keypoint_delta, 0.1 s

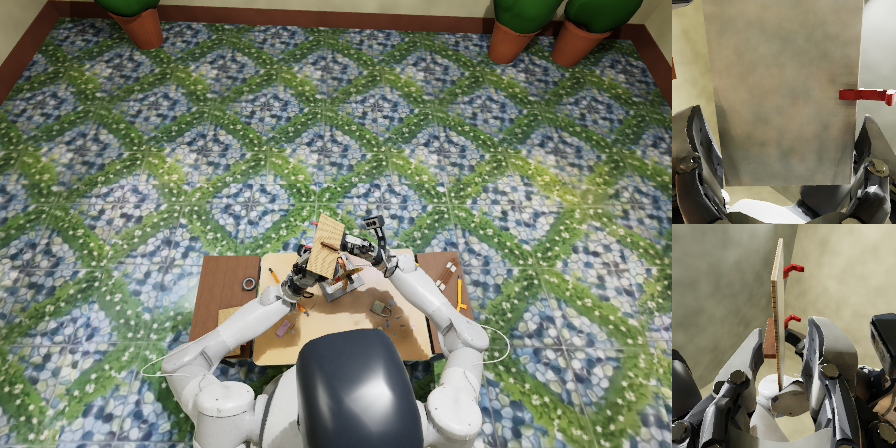R 47 945 438, -77 -63 13, -60 77 21, 29. L -13 907 357, 60 -74 30, -79 -60 11, 101. Camera 1324, 2 89 46, 100 -2 0

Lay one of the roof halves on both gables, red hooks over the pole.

R485479497492509502500503500 L500500500522517497478483503
